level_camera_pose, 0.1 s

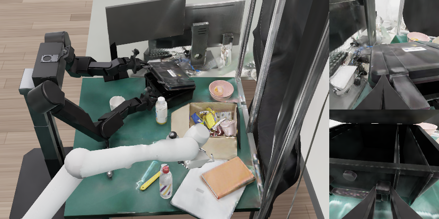R -46 1716 1738, 74 29 61, 63 1 -78, 22. L -109 1577 1890, 89 29 35, 36 -1 -93, 0. Camera 1769, 0 72 69, 100 0 0
R489929685574529561563501422022 L473894723589529535536499407000

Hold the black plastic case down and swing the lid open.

R489930684574530560563501422008 L478885726590526536537499407000
